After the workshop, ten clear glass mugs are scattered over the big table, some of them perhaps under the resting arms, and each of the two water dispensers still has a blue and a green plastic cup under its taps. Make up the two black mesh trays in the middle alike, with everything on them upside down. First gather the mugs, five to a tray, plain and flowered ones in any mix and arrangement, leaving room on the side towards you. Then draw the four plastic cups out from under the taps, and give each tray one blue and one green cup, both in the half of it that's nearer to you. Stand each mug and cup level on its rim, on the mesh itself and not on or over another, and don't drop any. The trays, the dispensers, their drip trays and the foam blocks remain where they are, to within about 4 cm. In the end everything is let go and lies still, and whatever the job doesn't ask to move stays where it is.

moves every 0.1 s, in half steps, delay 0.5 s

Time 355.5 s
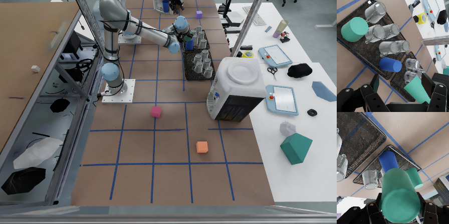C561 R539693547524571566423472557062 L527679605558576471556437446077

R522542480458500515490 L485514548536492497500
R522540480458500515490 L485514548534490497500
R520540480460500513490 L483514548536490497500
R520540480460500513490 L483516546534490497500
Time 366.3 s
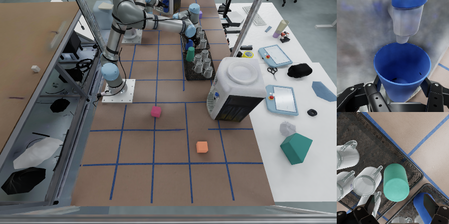C561 R549713535507599508429499570087 L491729740559553561571500430069

R494486486524510483500 L477492460
R494486484526510483500 L477492458
R494486484526510483500 L477492458
R494486484526510483500 L477492458
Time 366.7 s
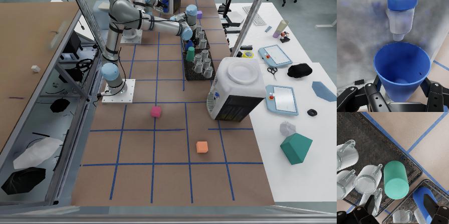C561 R548710534513598516431497573087 L489728737559553561571500430069

R492486484526510483500 L477486460
R492488484526510483500 L479480462
R492488484526508483500 L479474466
R492488484526508483500 L481468468
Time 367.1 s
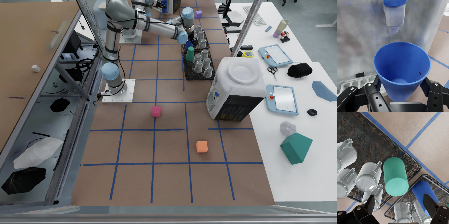C561 R547708532522594526434494575087 L486727732559553561571500430069

R494488486528508485500 L483464470
R494486486528508485500 L483462472
R494486486528508485500 L485460474
R494486484528508485500 L485458476
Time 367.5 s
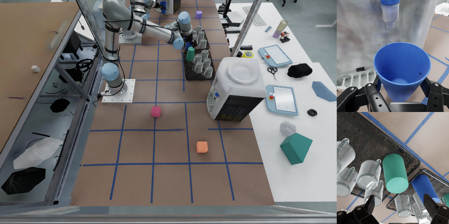C561 R546707530528590534436491577087 L484726727559553561571500430069

R492486484528508485500 L485458476
R492486484528508485500 L485458476
R492486484528508485500 L485458476
R492486484528508485500 L485458474
